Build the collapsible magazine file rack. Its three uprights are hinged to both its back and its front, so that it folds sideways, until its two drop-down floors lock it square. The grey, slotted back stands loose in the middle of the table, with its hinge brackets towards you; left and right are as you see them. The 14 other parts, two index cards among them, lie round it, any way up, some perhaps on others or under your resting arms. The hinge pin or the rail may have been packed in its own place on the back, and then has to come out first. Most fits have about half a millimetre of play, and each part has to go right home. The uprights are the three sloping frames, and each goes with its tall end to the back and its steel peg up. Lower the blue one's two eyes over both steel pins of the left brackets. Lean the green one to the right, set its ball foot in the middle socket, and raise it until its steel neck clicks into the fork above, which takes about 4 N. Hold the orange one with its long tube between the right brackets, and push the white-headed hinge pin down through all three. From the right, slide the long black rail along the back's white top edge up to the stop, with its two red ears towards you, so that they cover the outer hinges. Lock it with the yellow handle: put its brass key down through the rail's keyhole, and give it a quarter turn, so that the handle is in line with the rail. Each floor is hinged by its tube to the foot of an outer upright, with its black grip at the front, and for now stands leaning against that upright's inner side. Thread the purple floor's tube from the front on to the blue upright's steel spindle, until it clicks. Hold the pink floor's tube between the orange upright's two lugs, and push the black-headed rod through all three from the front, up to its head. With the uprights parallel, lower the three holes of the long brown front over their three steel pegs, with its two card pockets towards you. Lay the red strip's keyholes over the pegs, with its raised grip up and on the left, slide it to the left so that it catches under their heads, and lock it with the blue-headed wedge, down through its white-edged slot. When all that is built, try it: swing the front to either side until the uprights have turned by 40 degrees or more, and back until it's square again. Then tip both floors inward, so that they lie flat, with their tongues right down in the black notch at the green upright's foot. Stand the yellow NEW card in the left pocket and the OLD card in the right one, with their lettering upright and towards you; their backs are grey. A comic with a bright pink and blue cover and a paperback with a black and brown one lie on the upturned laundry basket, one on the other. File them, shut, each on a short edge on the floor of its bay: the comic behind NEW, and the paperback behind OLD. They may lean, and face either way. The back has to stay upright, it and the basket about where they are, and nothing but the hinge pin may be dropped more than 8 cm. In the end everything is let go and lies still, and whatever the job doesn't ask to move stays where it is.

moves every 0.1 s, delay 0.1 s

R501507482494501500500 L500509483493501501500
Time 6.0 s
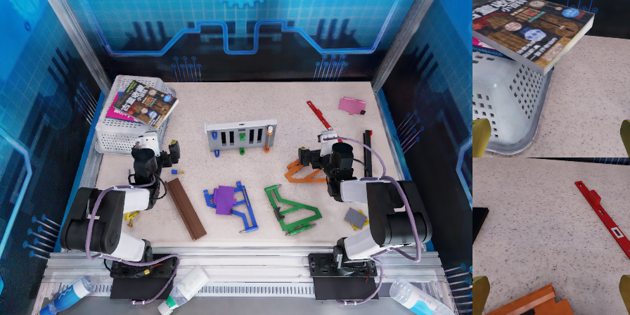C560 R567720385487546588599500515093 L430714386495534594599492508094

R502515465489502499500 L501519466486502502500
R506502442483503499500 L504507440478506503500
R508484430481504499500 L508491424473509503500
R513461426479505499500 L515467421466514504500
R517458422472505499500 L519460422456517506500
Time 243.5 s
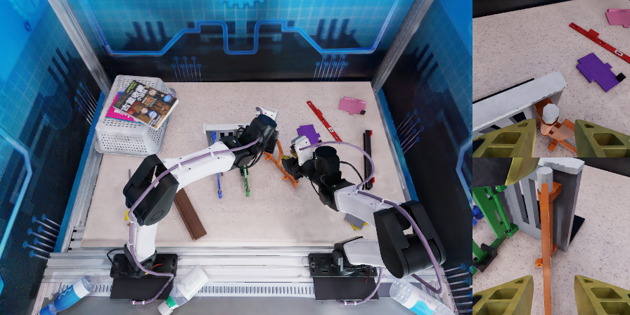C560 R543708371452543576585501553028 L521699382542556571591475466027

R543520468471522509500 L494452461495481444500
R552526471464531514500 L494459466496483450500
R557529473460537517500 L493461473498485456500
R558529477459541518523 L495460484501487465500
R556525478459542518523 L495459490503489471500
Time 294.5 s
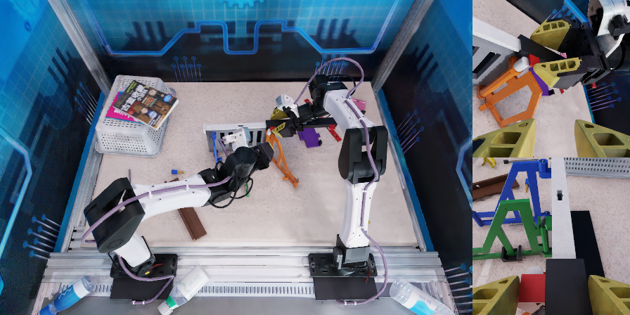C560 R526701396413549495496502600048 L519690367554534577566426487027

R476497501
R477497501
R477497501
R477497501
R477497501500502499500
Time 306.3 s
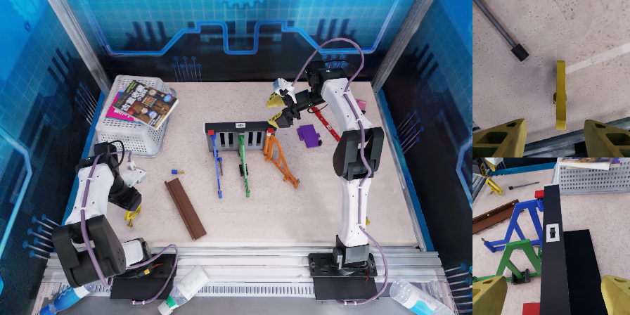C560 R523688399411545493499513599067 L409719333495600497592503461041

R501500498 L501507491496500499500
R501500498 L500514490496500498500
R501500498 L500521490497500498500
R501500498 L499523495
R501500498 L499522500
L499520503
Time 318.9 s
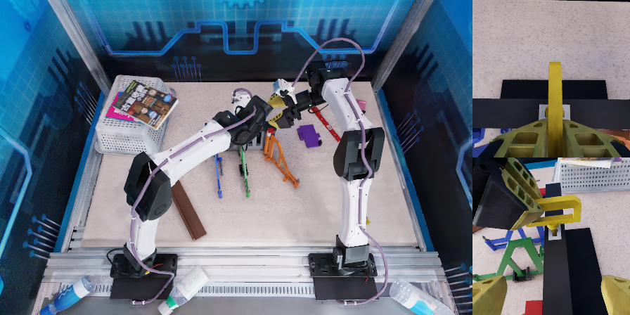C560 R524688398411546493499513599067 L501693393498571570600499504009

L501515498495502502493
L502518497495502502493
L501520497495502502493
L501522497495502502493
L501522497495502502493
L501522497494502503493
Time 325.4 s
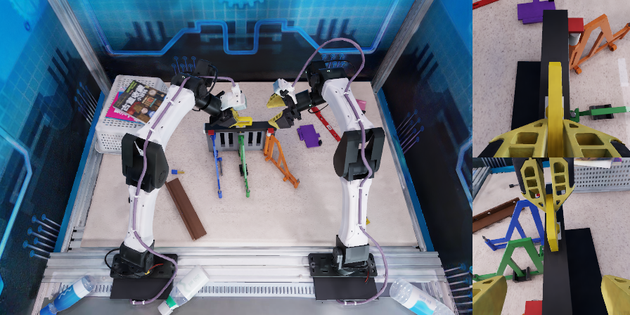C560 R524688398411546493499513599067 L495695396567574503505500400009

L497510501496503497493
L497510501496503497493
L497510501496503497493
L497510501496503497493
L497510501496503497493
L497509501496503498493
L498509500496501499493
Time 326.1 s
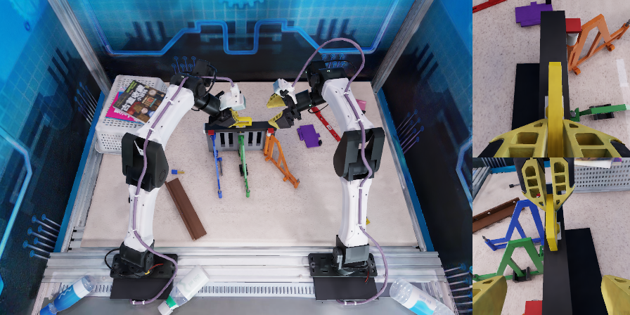C560 R524688398411546493499513599067 L495696396569572501502499400009

L498509500497500501493
L498509500
L498509500
L499509500497499501493
L499509500497499501493
L498508500497499501493
L498509500497499501493
L499509500497499502493
L499509500497499502493
L498508500497499501493
L498508500497499501493
L498508500497499501493
L499509500497499501493
L499508500497499501493
R512505503493507493500 L500503500499500501493
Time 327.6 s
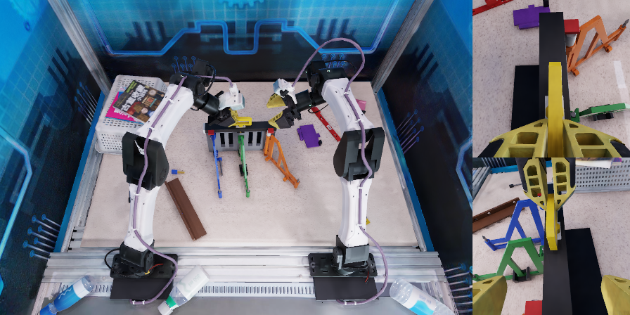C560 R524688398411546493499513599067 L495696396570572500501499400009

R525510506486514487500 L500499500500501500493
R545516513480525480500 L500500501500500500524
R561519517475533475500 L500501501500500500524
R569523521475540472525 L500501501499499500518
R570527523476544471525
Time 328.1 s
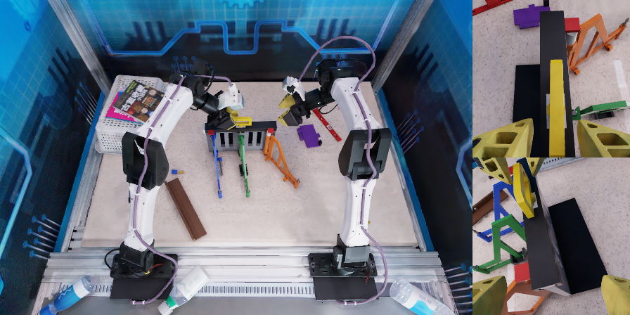C560 R539693404421562505529530591079 L494696396570572500500500400031

R563534524480546470514 L495494496498501500500
R556540526484547470500 L486486493
R551547527488548469500 L478479494499500503500
R550549529492549469500 L474476494499499506500
R544549527496546471500 L480468490506495514500
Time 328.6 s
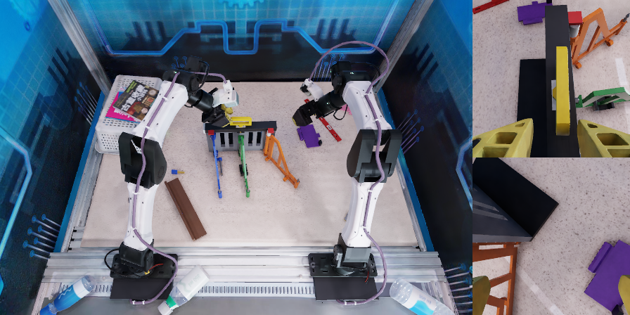C560 R560711408459589519583529547092 L487689398568573504502503400031

R540547527499542472500 L486468484511492521500
R527540525501532478500 L499477470515489527520
R517535524503523483500 L512472458520487528520
R509535520502514489500 L524477447523487526511
R504538514500507492500 L529484450527485522500
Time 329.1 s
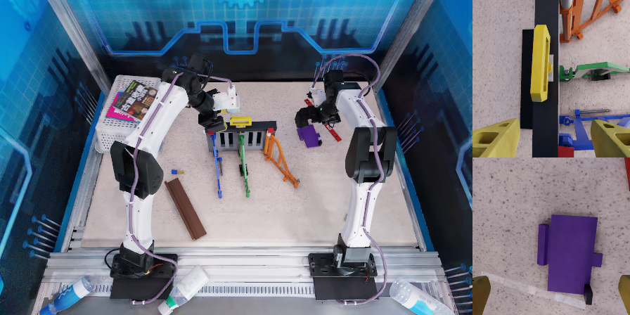C560 R566720413482595527597513520092 L489686385543589516503516401051

R502535510499504494500 L526498450528482519500
R501529507499502495500 L525505451530480517500
R500522507499502495500 L526507448533481514500
R501520507499502495500 L528504446535482511500
R501520506499502495500 L525503444537484507500
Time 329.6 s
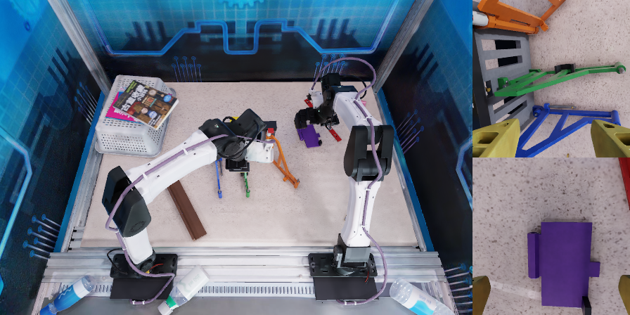C560 R567724414484595527598512517092 L503697355513590541497542409051

R501520506499501495500 L523502443539485505500
R500519506499501495500 L523499443540487500500
R500519506499501495500 L527498442541490497500
R501519506499501495500 L526509441538494498500
R501519506499501495500 L525515439537498499500
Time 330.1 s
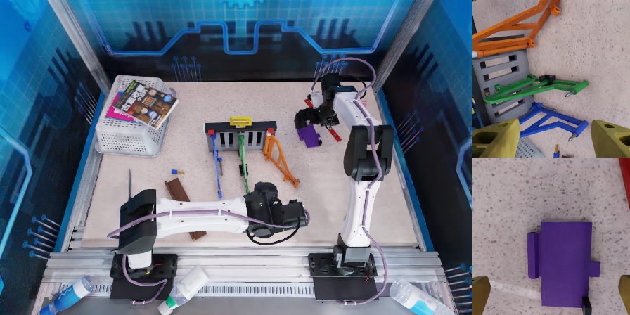C560 R567724414484595526598512517092 L518707322505566575491575434051

R501519506499501495500 L521511446532502498500
R501519506499501495500 L520504453528504496500
R501519506499501495500 L513496469522503495500
R500516505499501496500 L510492478518503495500
R500508505501501497500 L503487491514501496500
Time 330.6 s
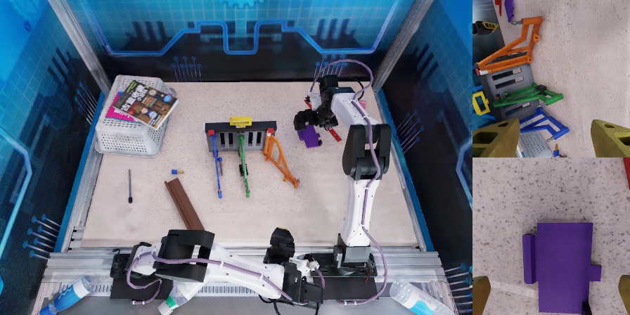C560 R566730414487596524598509517092 L525717304509549586485587452051

R501500505 L500484497512501496500
R501496505 L499483500510501496500
R501496503 L499484499509501497500
R501497502 L500485499508502497500
R501497501 L500486498508502498500
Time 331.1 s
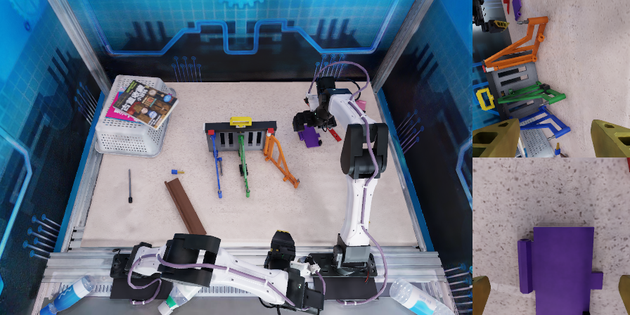C560 R566730415488596525598508517092 L525716305508547588487588454051

R501497501 L500486498508502498500
R501497501 L500486498508502498500
R501497501 L500486498508502498500
R501497501 L501487498508502497500
R501497501 L501487498508502497500
R501497500 L501487498507502497500
R500497500 L501487498507502498500
R500497500 L501487498507502498500
R500497500 L501487498507502498500
R500497500 L501487498507502498500
R500497500 L501487498507502498500
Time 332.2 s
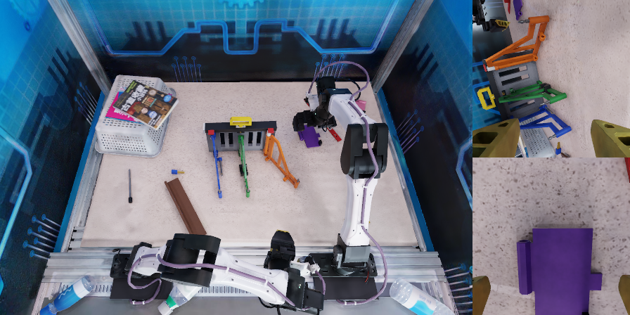C560 R567730415488596526598508516092 L525716305509546589487589456051

R500497500 L501488498507502498500
R500497500 L500491498505502498500
R500497500 L500494499503501499500
R500497500 L499496500
R500497500 L499497500
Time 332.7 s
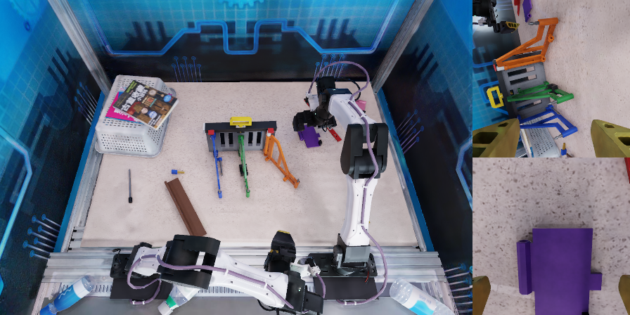C560 R567730415488596526598508516092 L525714304510542590487590459051

R500497500 L500497500
R500497500 L500497500
R500497500 L500497500
R499504502 L500497500
R498510503501500499500 L500497500
R497517505 L500497500
R497524505 L500498500
R497528505
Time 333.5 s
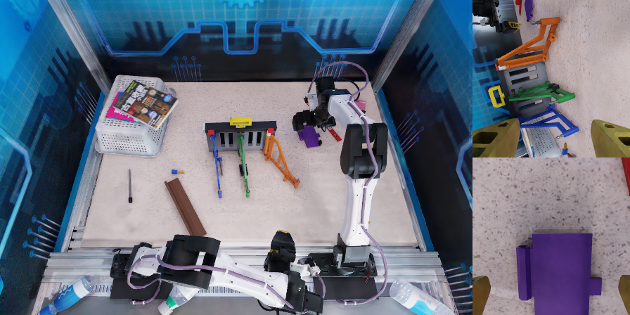C560 R566731417489595529598507517092 L525713305511541591488591460051

R498532504
R499527500497501499500
R499520499497501499500
R499514498
R500513498
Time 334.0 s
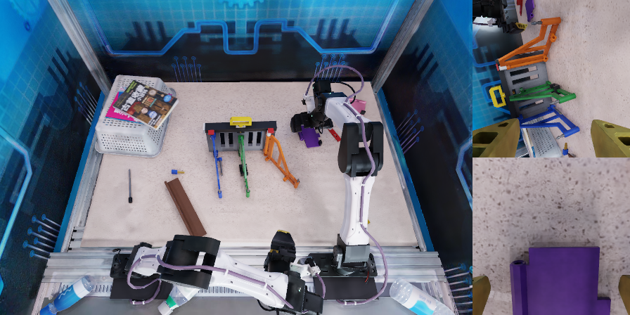C560 R565735418490595528599506516092 L525713305511541591488591460051

R500513498
R500513498
R500513498
R500513497
R500513497
R500513497
R500513497
R500513497
R500512497
R500509498
R500505499
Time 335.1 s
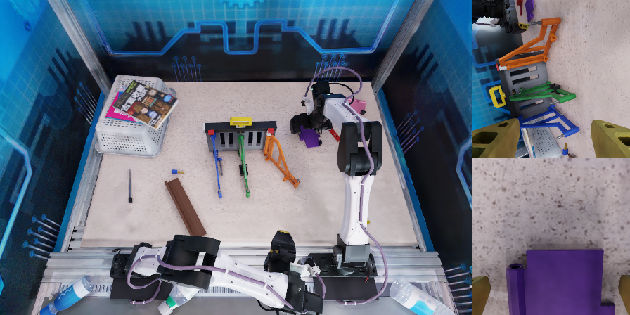C560 R565738418490596527599506516092 L525713305511541591488591460051

R500502499
hold
hold
R500502498
R500503498
R500502498
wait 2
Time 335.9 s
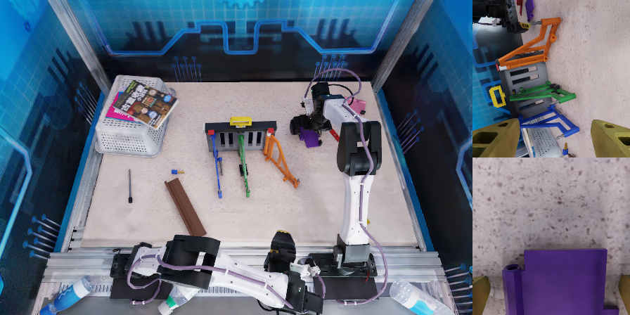C560 R565739418490596527599506515092 L525713305511541591488591460051

hold
R499500499500499500465 L502499505501500499500
R499500499500499500465 L504499510
R499500498499499500481 L505502516
R499500498499499500488 L506504519
R499487495498500500488 L505501518
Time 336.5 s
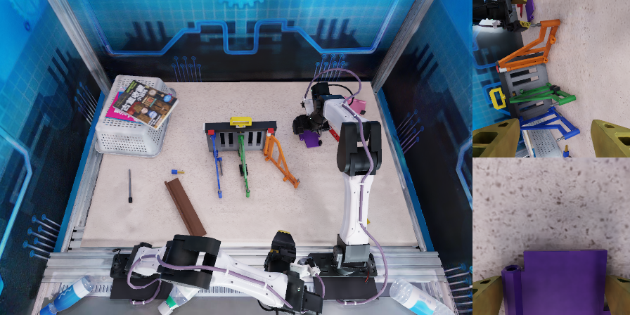C560 R566739418490596527599506515071 L526715306511540591486591461051

R499475492497500500488 L505497513
R499462488495503502490 L505494506500501497500
R498449486494507504490 L504494504
R497443465487519507490 L503494504
R497441441479530511490 L503494504
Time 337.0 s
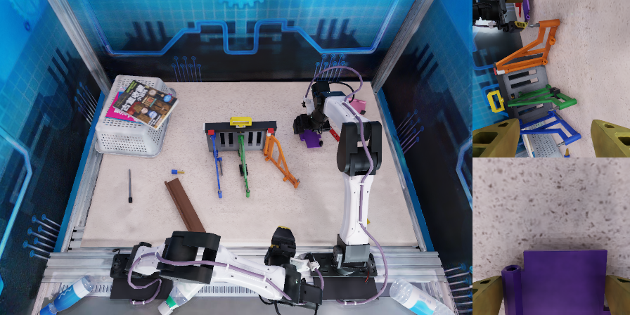C560 R566734413491598518600508505071 L526716308512541591486591461051

R494439417472538512490 L502494504
R491438405468541513490 L502494504
R487445397466540512490 L502494504
R484453394465538510490 L502494504
R478460393466532506490 L502494504
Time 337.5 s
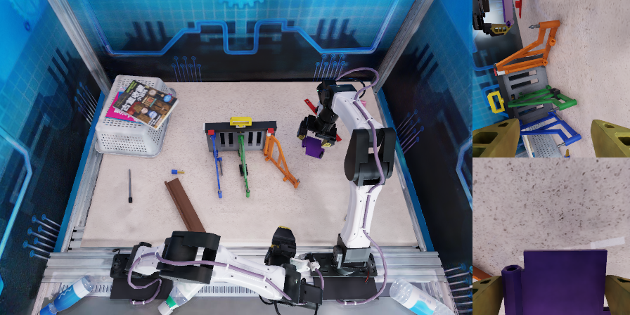C560 R564719383484598489590510457071 L526716308512541591486591461051

R473462396468528502490 L502494504
R464463409477525497490 L501495504
R458465421485525493490 L501497504
R457486430494526486490 L500499503
R458508434499527481490 L500501502
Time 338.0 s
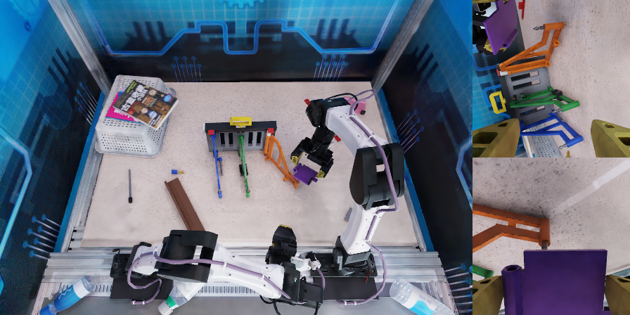C560 R550713356486596474578494437071 L527714309513540591488591461051

R467526444502523479490 L500501502
R476534459505520479490 L500501502
R487525477507516484490 L500501502
R493515487507513488490 L500501502
R499503496506510493490 L500501502
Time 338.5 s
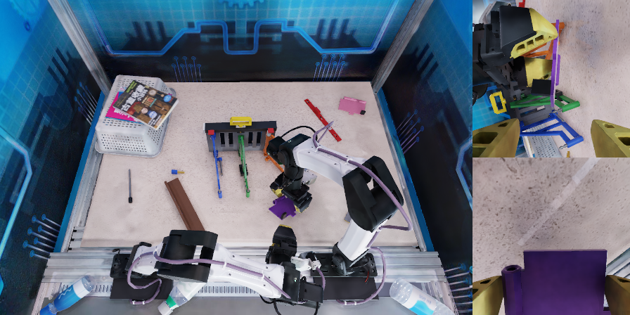C560 R537727336505597476563478425071 L527714309513540591488591461051

R503498498503507495490 L499501502
R506495498501505497490
R507494496500503497490
R507493495499502497490
R507493494499501497490
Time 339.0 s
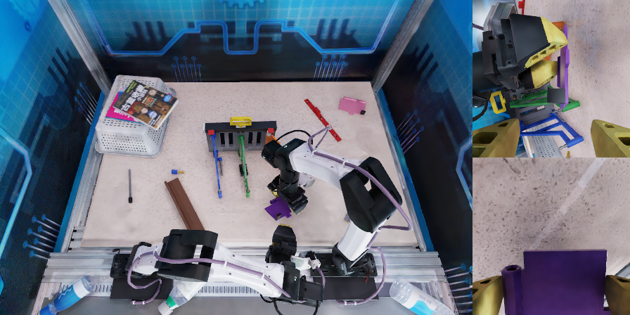C560 R537728337505598479559480422071 L527714309512540591488591461051

R507493494
R507493494
R507493494
R507493493
R507493493
R506493493
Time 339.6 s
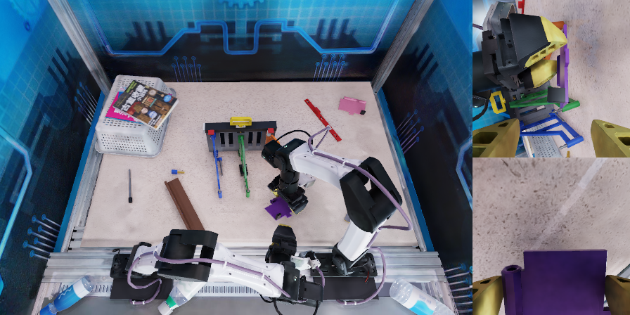C560 R537728338506598479559480421071 L527715309512540591488591461051

R506493493
R506493493
R506493493
R506493493
R505493494
R504494495
R503496497
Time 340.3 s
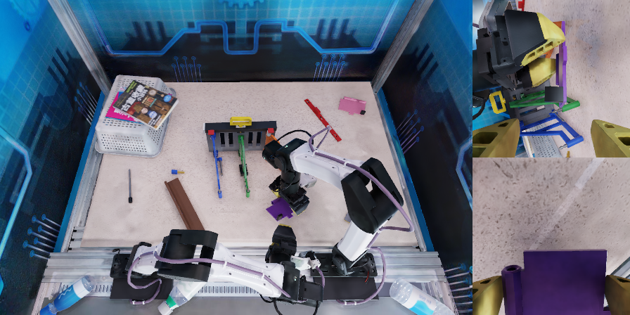C560 R538726336507597478558478422071 L527715309512540591488591461051

R501498498
hold
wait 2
L501503507
L502506515500500501500
L504509523
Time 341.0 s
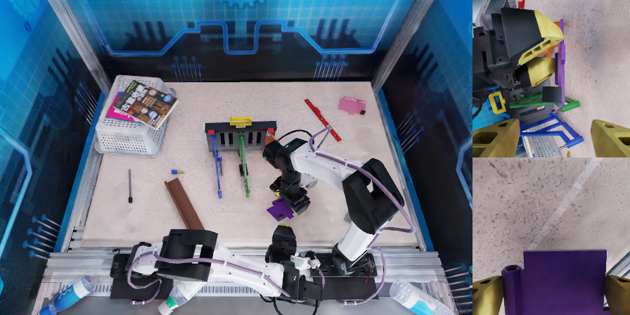C560 R538726336507597477558477422071 L526715311512540591487591461051

L506510526500501501500
L509509523
L511508519
L512504510500502498500
L510502503500502498500
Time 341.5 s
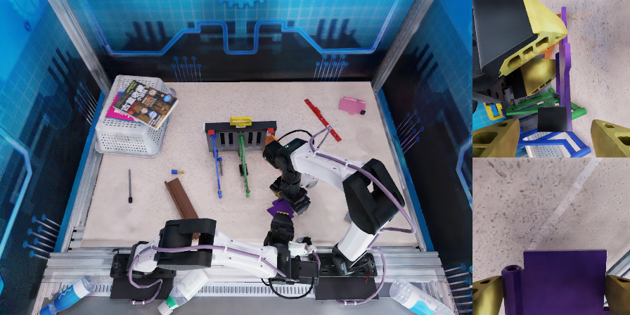C560 R538726336507597477558477422071 L527719321510540591485591462051

L508501499
L505501498
L504501498
L503502498
L503502498
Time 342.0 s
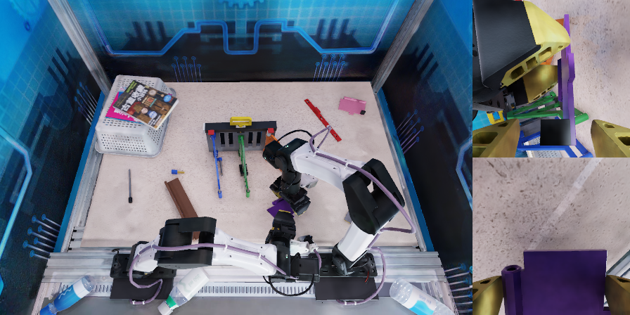C560 R538726336507597477558477422071 L528719321511540591485591462051

L503501498
L503501498
L502501498
L502501498
L503501498
L503501498
L503501498
L503501498
L503501498
L503501498
L502501498
L502501498
L501501498
L501501499
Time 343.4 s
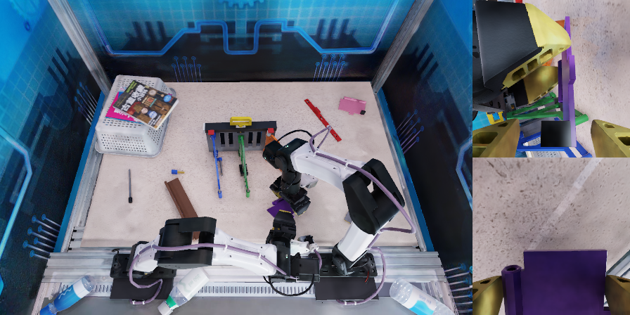C560 R538726336507597477558477422071 L528719321512540591486591462051

L501501499
L501502499
L501501498
L501502498
L501502498
L501502497
L501502497
L501502498
L501502499
L501502498
L501502498
L501502498
L501502499
L501502499
L501502499
L501502498
L501502498
L501502499
L501502499
hold
L501501499
hold
L501502499
L501502499
L501502499
L501502499
L501502499
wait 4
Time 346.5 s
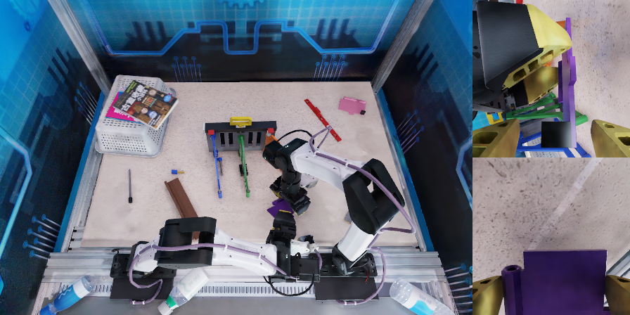C560 R538726336507597477558477422071 L528719321512540591487591462051

hold
L500502499
L499503500
L499503500
L499503500
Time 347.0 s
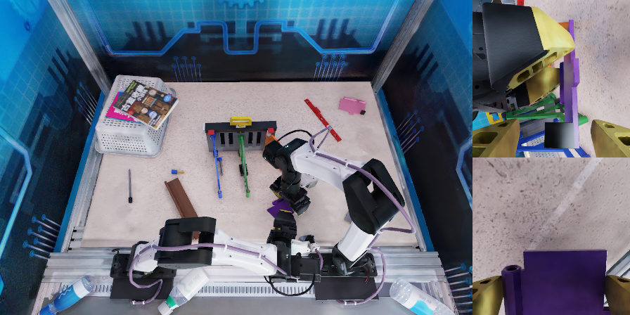C560 R538726336507597477558477422071 L529718321512540591488592462051

L499503500500500501460
L499503500500500501460
L499503500500500501478
L500501501501500501488
L500501500501500501488
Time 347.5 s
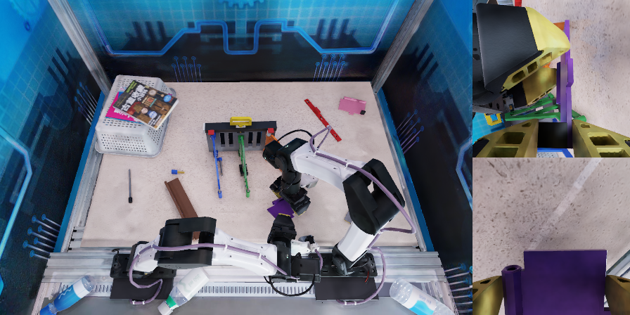C560 R538726336507597478558477422071 L529719321512541591487591461023

L500501501501500501488
hold
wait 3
R500501501500500500519
R500501500500500500519
R500501500500500500515
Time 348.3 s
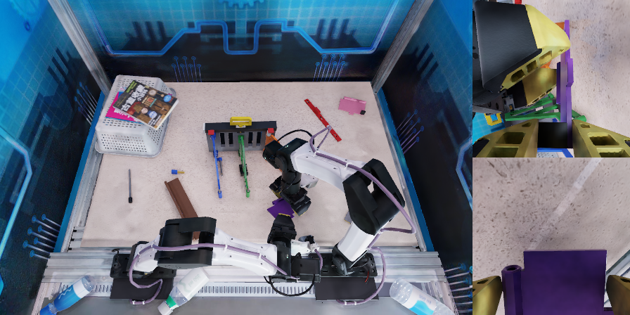C560 R538726336507597478558477422088 L529719321512541591487591461023

R500501500
hold
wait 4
R502488500498499499500
R504475500497499498500
R502462506499494500500
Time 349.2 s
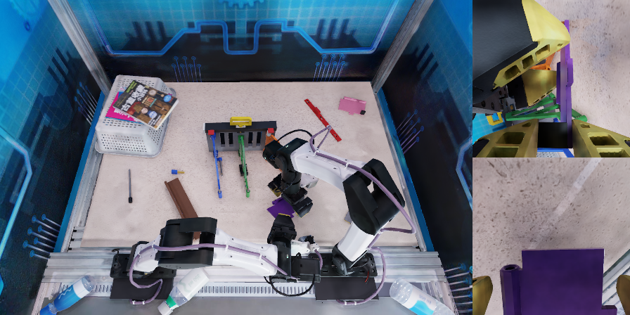C560 R538724336508597477558477422089 L529719321512540591486591462023

R501456510501490501500
R498462515508475504500
R496469520515463508500
R494478521519453510500
R489482523521447512500
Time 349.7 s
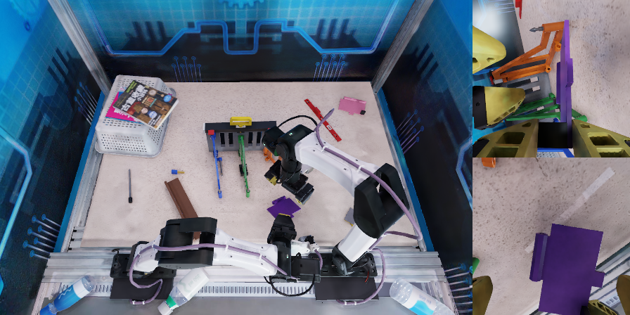C560 R536711342504599490578491438089 L529719321512540591486591462023

R483487524523444513500
R481491523524443513500
R480492523525443513500
R477490525527443515500
R474487525528442516500
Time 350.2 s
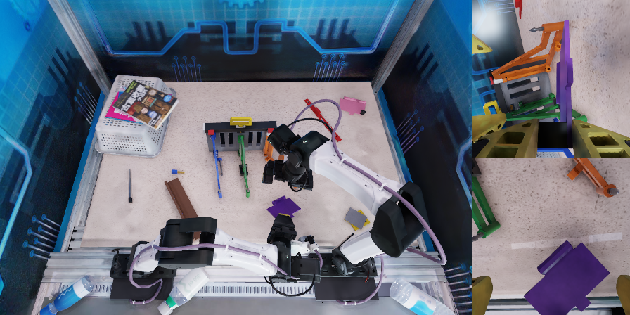C560 R533707346488599511599512499089 L529719321512540591486591462023

R471485524529442517500
R472484524531443517500 L491492509503492491490
R471483523532443517500 L482483518506484482490
R471482522533443517500 L470476528507474472490
R470480521534443518500 L459473537508468465490
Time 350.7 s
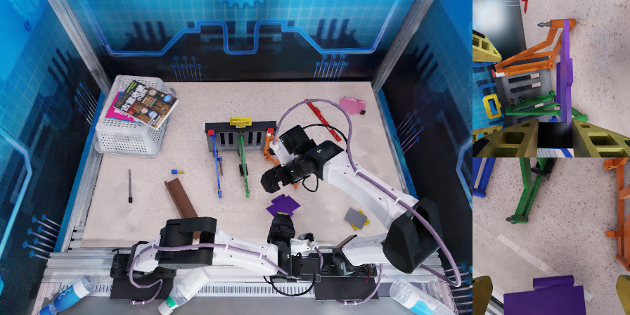C560 R528705350462590521576517563089 L527716323508536593502593463023

R470478519536443519500 L448479534504464464490
R471476517537443519500 L439487524501464466490
R473476515537446519500 L437495509499465469490
R475477513536450519500 L435500498498464472490
R479484510530458516500 L442505492497463469490
